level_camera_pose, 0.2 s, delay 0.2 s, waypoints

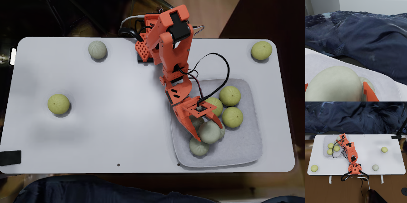R 133 458 30, 42 17 -89, -91 0 -42, 51. Camera 531, 2 97 23, 100 -2 0
R533614258542517411409500458051

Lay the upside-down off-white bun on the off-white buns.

R533617257542517411409500458049
